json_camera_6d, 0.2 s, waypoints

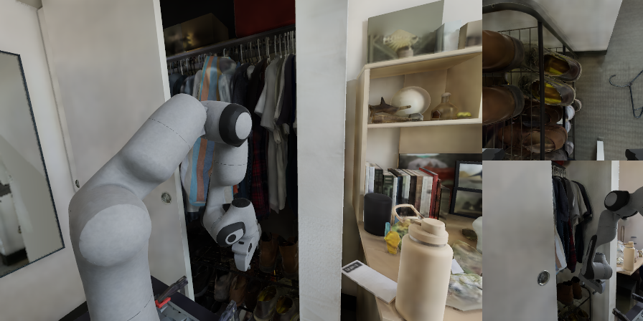R 46 406 824, 17 90 41, -39 44 -81, 78. Camera 490, -6 -98 -17
{"arm": {"position": [0.046, 0.406, 0.824], "rotation": [0.907, 0.023, -0.421, -0.387, 0.440, -0.810], "gripper": 0.078}}

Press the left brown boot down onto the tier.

{"done": true}
